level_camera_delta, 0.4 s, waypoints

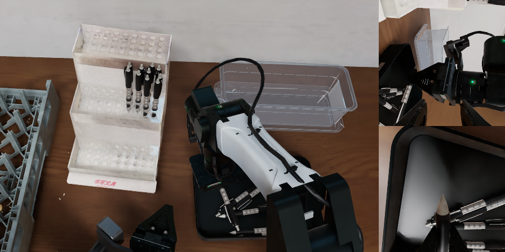R 135 798 379, 15 99 5, 94 -16 31, 9. L 26 711 270, 30 18 94, -1 -98 19, 28. Camera 879, 8 84 54, 100 -9 0

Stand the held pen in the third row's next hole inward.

R474439466508610513491 L499499500499501499499
